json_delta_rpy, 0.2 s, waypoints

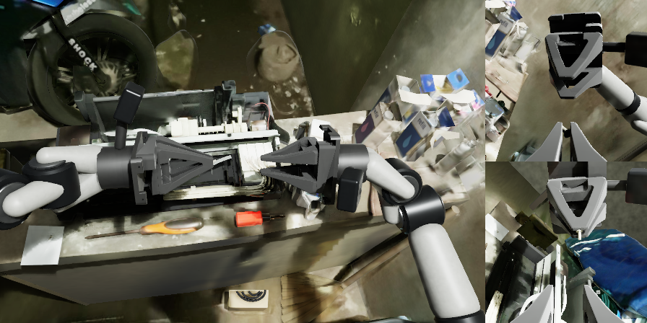R 441 -50 256, 4 100 -5, 67 1 74, 18. L 443 41 266, 6 -100 -5, -79 -7 61, 5. Camera 212 35 713, 46 -9 -88, -7 -100 7

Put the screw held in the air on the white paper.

{"right": {"position": {"x": 4.1, "y": -27.1, "z": -16.6}, "rotation": {"roll": -2.1, "pitch": 3.2, "yaw": -3.1}, "grip": 0.20}, "left": {"position": {"x": -4.1, "y": 22.1, "z": -16.0}, "rotation": {"roll": 3.4, "pitch": -2.7, "yaw": 2.7}, "grip": 0.00}}
